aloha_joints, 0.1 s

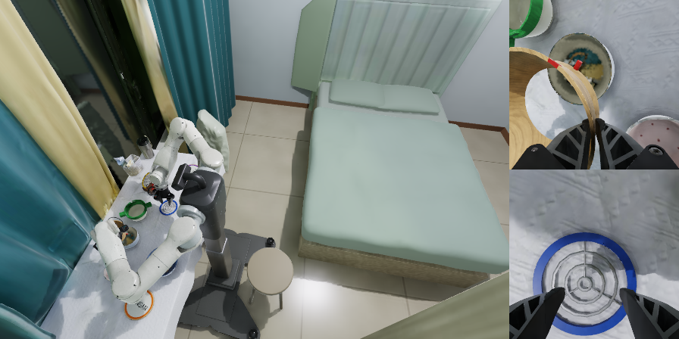R joints 19 -46 -55 -110 63 33 17, 339 -163 36, 3 17 -98, 99 -15 0, 54. L joints 7 -29 -1 -107 5 7 -67, 448 182 166, 24 -19 -95, -74 59 -31, 3. Camera -374 658 1519, 10 -62 -78, -99 -16 0
[0.114, -0.500, -0.016, -1.866, 0.089, 0.126, -1.176, 0.04, 0.334, -0.809, -0.961, -1.925, 1.107, 0.571, 0.296, 0.65]

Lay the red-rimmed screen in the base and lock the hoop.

[0.114, -0.500, -0.016, -1.866, 0.089, 0.126, -1.176, 0.00, 0.380, -0.798, -0.963, -1.935, 1.114, 0.595, 0.333, 0.64]
